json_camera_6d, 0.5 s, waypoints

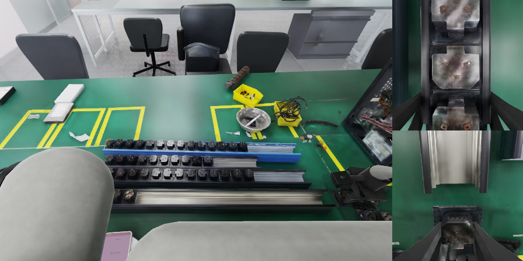R 485 213 632, -19 68 71, 1 -72 69, 31. L -421 227 645, 43 64 64, 0 71 -70, 62. Base. Camera 670, 0 -70 -72
{"right": {"position": [0.485, 0.213, 0.632], "rotation": [-0.982, -0.135, -0.133, 0.005, -0.722, 0.692], "gripper": 0.031}, "left": {"position": [-0.421, 0.227, 0.645], "rotation": [0.903, -0.302, -0.307, -0.002, 0.711, -0.703], "gripper": 0.062}, "base": [0.000, 0.000, 0.000]}

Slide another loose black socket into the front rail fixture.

{"right": {"position": [0.473, 0.210, 0.629], "rotation": [-0.982, -0.140, -0.127, 0.014, -0.725, 0.689], "gripper": 0.000}, "left": {"position": [-0.421, 0.225, 0.645], "rotation": [0.901, -0.304, -0.308, 0.004, 0.718, -0.696], "gripper": 0.021}, "base": [0.000, 0.000, 0.000]}
